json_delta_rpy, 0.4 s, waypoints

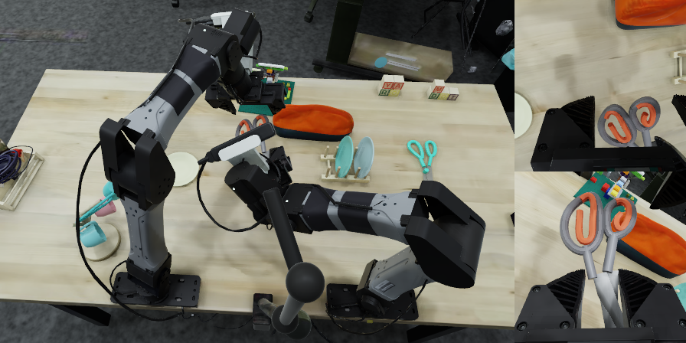R 288 18 167, 91 10 -40, 27 -87 42, 37. L 392 45 216, 30 -25 -92, -14 -97 21, 93. Camera -196 0 869, 53 3 -85, 6 -100 0

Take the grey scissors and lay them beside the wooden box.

{"right": {"position": {"x": -0.2, "y": -0.4, "z": -0.7}, "rotation": {"roll": -0.1, "pitch": 0.0, "yaw": 0.0}, "grip": 0.00}, "left": {"position": {"x": -10.9, "y": -3.7, "z": -27.0}, "rotation": {"roll": 1.6, "pitch": 5.0, "yaw": -0.6}}}
